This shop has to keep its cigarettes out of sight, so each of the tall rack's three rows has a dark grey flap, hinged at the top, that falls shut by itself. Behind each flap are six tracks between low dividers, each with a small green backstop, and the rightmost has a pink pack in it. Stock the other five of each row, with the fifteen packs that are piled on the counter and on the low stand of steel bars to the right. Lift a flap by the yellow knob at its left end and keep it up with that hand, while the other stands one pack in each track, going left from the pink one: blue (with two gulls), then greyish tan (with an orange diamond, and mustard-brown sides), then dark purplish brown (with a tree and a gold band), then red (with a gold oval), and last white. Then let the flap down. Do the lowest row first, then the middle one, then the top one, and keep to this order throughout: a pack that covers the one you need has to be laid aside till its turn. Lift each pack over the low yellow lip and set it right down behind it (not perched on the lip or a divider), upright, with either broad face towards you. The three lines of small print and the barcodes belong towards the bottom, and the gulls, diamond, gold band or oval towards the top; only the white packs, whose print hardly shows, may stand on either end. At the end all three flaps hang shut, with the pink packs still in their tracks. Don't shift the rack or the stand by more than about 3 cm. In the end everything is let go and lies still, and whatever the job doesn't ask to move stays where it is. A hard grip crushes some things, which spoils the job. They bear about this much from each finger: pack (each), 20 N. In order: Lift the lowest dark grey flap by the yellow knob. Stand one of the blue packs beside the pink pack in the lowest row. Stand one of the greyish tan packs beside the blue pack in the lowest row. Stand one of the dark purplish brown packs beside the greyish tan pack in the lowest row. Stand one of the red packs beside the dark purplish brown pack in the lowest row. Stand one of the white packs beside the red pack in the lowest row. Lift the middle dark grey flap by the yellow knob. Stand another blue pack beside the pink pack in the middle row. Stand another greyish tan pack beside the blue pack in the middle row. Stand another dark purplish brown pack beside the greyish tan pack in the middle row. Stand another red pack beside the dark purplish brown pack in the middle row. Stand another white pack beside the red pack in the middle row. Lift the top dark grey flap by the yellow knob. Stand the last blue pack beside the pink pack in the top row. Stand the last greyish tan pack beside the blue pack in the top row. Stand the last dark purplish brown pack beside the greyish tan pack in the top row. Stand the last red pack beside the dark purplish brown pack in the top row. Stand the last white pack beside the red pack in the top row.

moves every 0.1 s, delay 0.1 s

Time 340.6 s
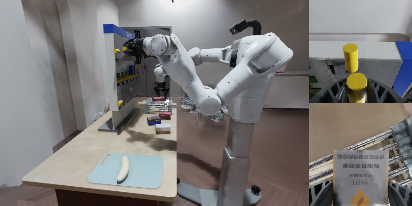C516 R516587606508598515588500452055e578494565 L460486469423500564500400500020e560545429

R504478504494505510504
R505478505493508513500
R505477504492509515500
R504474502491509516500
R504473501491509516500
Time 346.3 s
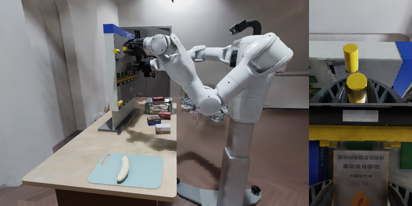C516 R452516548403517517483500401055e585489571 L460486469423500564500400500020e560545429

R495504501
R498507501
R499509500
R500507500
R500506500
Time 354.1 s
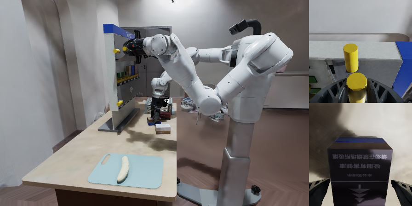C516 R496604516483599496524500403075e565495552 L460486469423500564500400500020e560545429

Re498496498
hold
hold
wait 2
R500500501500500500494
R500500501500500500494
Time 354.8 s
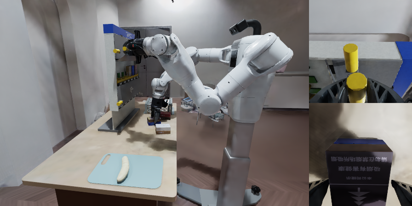C516 R496604516484599496524500403074e565495551 L460486469423500564500400500020e560545429

R500500500500500500488
R500500500500500500488
R500500500500500500488
R500500500500500500488
R500500500500500500488
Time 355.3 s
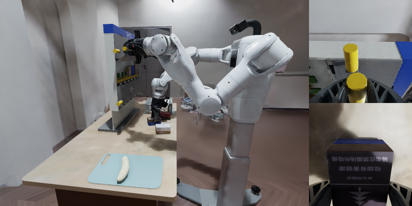C516 R496604516484599496524500403057e565495551 L460486469423500564500400500020e560545429

R500500500500500500488
R500490500500500500494e500488500
R500480500500500501494e502482502
R495471500500501507494
R493469502500504511504
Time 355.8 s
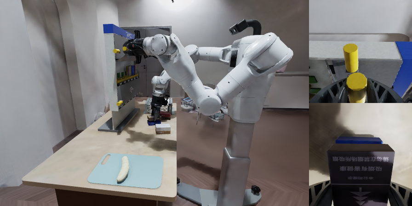C516 R496600516482598496524500403055e566491552 L460486469423500564500400500020e560545429

R493464502500505514500
R491458500500505517500
R489452500499504518500
R488449501499504518500
R486446503500505519500
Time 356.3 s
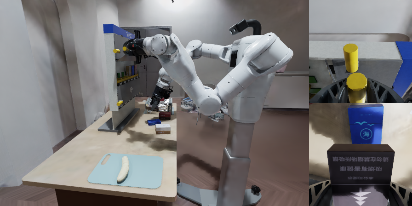C516 R492582517458591498515506401055e574482560 L460486469423500564500400500020e560545429

R486445502500504519500
R485445502499504519500e519497516
R484446503499504519500e517501514
R485451504499504518500
R486454504499503518500
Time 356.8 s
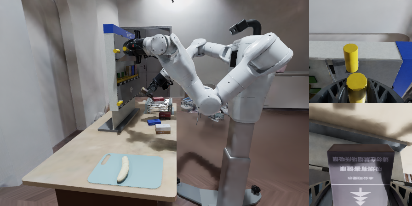C516 R483553520427569504504509400055e583478568 L460486469423500564500400500020e560545429

R485456505499503519500
R485460506500504519500
R486465506500504518500
R487468505499503518500
R488473506499503518500e499512502
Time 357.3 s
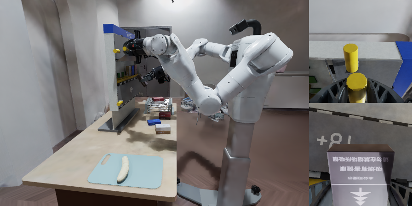C516 R474531522409540508494508400055e586478570 L460486469423500564500400500020e560545429

R489477507500503518500e497514501
R489482507499503517500
R489484506499503517500
R490488504500503517500
R491492503500503517500
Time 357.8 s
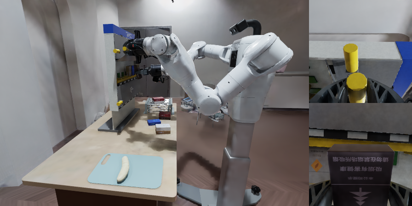C516 R468518526401506513487504401055e583484569 L460486469423500564500400500020e560545429

R492495503500502515500
R492497503500502513500
R492499503500502507500
R493502501
R493500501499500501500
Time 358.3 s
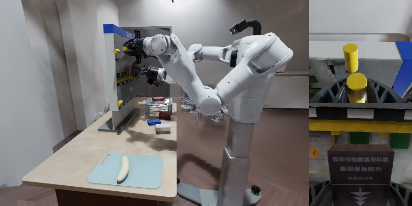C516 R464514527403485516483501401055e577488565 L460486469423500564500400500020e560545429

R493499500
R493500500500500501500
R495499500
R497500499
hold
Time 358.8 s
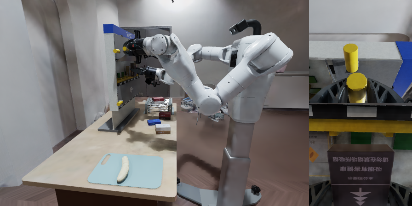C516 R461514528403483517483501401055e576489564 L460486469423500564500400500020e560545429

hold
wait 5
R493499501
R486498502
R481498504
R479499504
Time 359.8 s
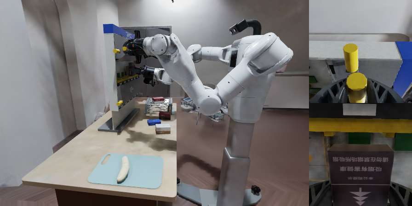C516 R457514528403483516483500401055e574490562 L460486469423500564500400500020e560545429

R480500504
R481500504
R485501503
R488501503
R492502502
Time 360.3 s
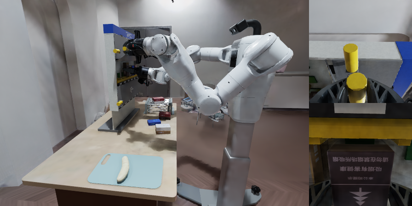C516 R448514530403483516483500401055e571491558 L460486469423500564500400500020e560545429

R495503502
R498507500
R499509500
R500507500
R500506500
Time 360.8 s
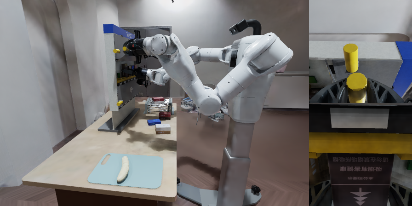C516 R446516530403483517483500401055e569493557 L460486469423500564500400500020e560545429

R500507500
R500509500
R500506500
R500505500
R500505500
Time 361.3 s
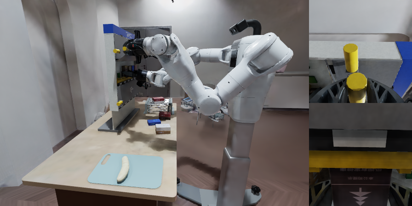C516 R446519530403483517483500401055e569495556 L460486469423500564500400500020e560545429

R500505500
R500503499e501506500
R501501500
R501501502
R500500502
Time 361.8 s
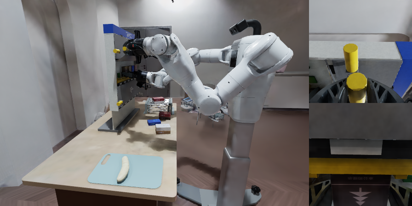C516 R446520530403483516483500401055e569496556 L460486469423500564500400500020e560545429

hold
hold
R500500501500500501514
R501500501500500501512
R500501501500500500508
hold
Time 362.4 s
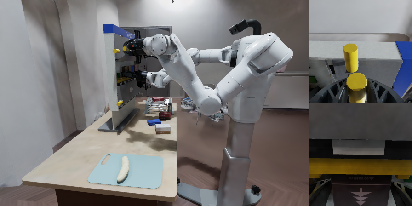C516 R446520530403483516483500401066e569496557 L460486469423500564500400500020e560545429

R510500498
R520500497
R529504497500499497500
R533507498500498494500
R532512501500496489500
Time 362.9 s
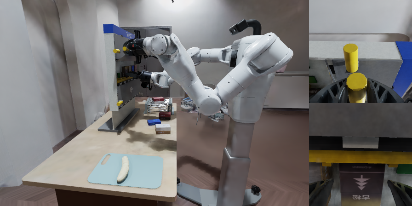C516 R455522529402486516484501401066e574494561 L460486469423500564500400500020e560545429

R529516504500495485500
R528517507500495484500
R529518507500496484500
R521512506500498490500
R520513505499498490500e522501513
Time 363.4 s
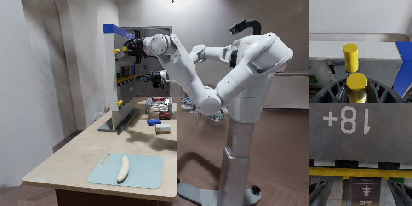C516 R468531531401511509492504400066e586489572 L460486469423500564500400500020e560545429

R524520505499497487500e525502514
R523517507499498489500
R523517506499499489500
R525521506499499487500
R522518506499499488500
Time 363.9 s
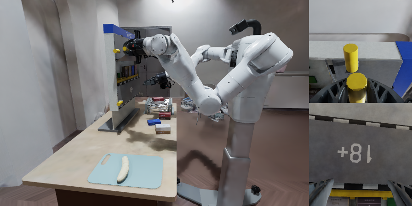C516 R481541534406533505496504400066e598489578 L460486469423500564500400500020e560545429

R522518507499499488500
R524521507499499487500
R520519506499500489500
R520519505499500488500
R523523505498500485500
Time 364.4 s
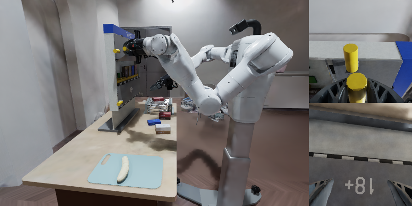C516 R492552538416554503498503400066e606488581 L460486469423500564500400500020e560545429

R516516505499500489500
R515517505499500489500
R520524506498501484500
R521526507498502482500
R518523507499502482500e494503499
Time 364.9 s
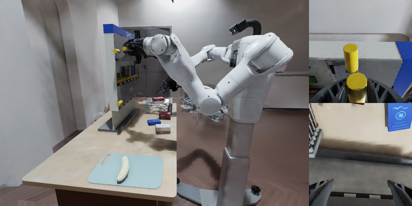C516 R503564540434575501498500400066e608488581 L460486469423500564500400500020e560545429

R515521505499502482500e489502497
R513521504499502482500
R511520504499502482500
R510518504499503482500
R509517504499503482500
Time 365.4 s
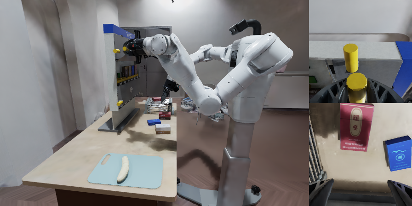C516 R512575542463593501494498400066e601487579 L460486469423500564500400500020e560545429

R508516503499503482500
R506514504500503482500
R505513503500503483500
R501508502501502490500
R501507503501501492500
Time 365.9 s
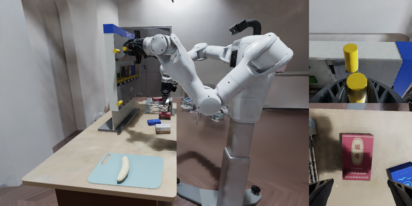C516 R516582543493600499488498401066e588486573 L460486469423500564500400500020e560545429

R504508501499501489500
R502507502500502492500
R500506502501501497500
R501507501501500498500
R502509500500500497500
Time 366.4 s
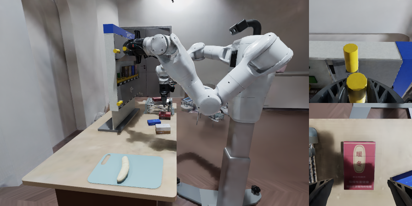C516 R517585544505600499486499401066e582486569 L460486469423500564500400500020e560545429

R502509500
R501507500500500498500e493496494
R501503500e494494495
hold
hold
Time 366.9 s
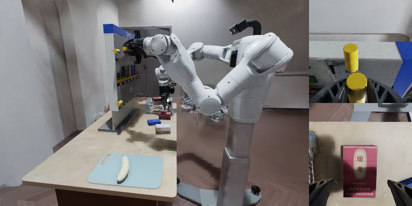C516 R518588544509600498486500401066e580486567 L460486469423500564500400500020e560545429

hold
hold
R500511499500501500510
R501522499500501500510
R504526499500500500505
R503522499
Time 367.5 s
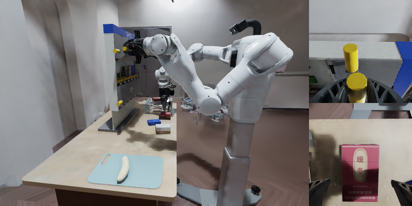C516 R518593544508600499485500401075e579488566 L460486469423500564500400500020e560545429

R502518499
R502515499
R501509499e494499495
R501507500e494497495
R500506502
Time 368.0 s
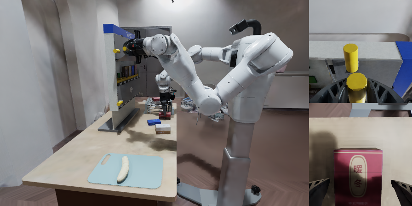C516 R519600543508600498485499401075e577491565 L460486469423500564500400500020e560545429

R500508501
R501508500
R502508500
R501508500
R501506500
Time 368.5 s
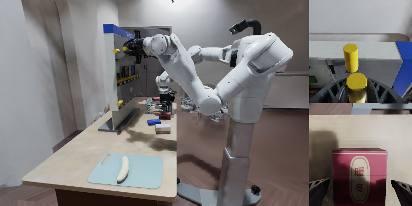C516 R519604543508600498485500401075e576492564 L460486469423500564500400500020e560545429

R501503500e497498497
Re497497497
hold
hold
hold
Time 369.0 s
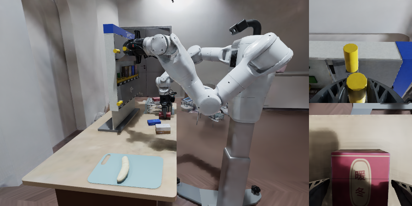C516 R519605543508600499485500401075e576492564 L460486469423500564500400500020e560545429

hold
R500500500500500500494
R500500500500500500494
R500500500500500500488
R500500500500500500488
R500500500500500500488e496495496
R500499500500500500488e495494495
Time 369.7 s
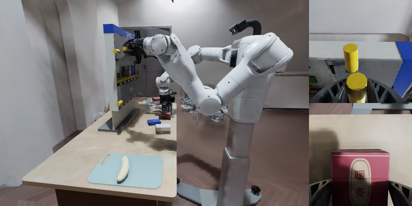C516 R519605543508600498485499401059e576491563 L460486469423500564500400500020e560545429

R499499501501500500488
R500500500500500500488
R500490500500500500494
R500480500500500500494
R498475499497505499494
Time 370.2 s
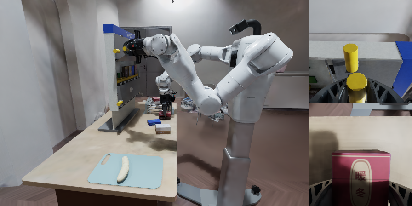C516 R520604543508600498485500401055e575490563 L460486469423500564500400500020e560545429

R499475499494510497504
R498479500493513497500
R497482500492515497500
R498485500491516497500
R497485501491517497500
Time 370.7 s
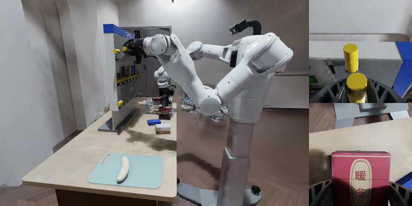C516 R519592540512598483465488407055e578484565 L460486469423500564500400500020e560545429

R498485501490517497500
R497485500490516497500
R497485500490516497500
R497484499490517497500
R497483499490517497500
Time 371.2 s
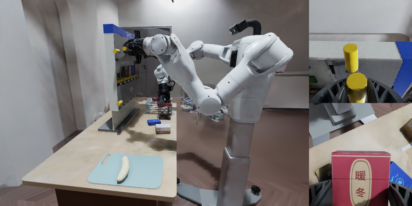C516 R518584538510591461439474425055e581483567 L460486469423500564500400500020e560545429

R496483498491516498500
R495482498491517499500
R496481496490517498500e518504513
R496481496489516498500e519506513
R494480493488516499500
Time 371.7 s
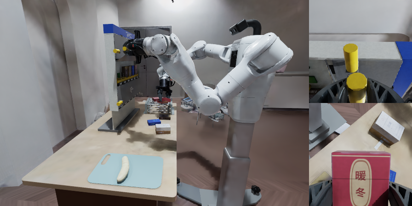C516 R516574535499582443419466452055e588483572 L460486469423500564500400500020e560545429

R494481493489517499500
R493479493489517499500
R492477492489516500500
R491477492489516500500
R490477492489517501500
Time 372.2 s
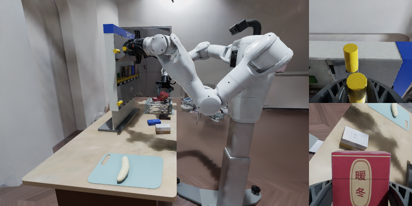C516 R513564531482569430409461485055e597484577 L460486469423500564500400500020e560545429

R490477492489517501500
R490476491488516501500
R488476491489516501500
R487477491489517501500
R486476490489517502500e518509506
